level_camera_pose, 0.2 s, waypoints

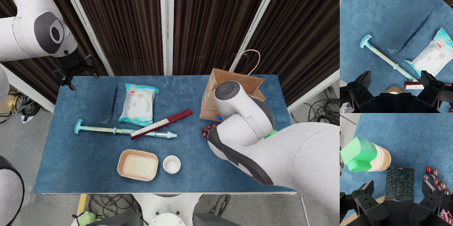R 289 738 239, 42 90 -8, -85 36 -37, 85. L -328 614 403, 7 98 -19, 81 5 58, 85. Camera 872, 0 91 41, 100 1 0
R572685310542590492415536463085 L418654351507598481581505558085

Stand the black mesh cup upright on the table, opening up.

R569688314544589490414539466085
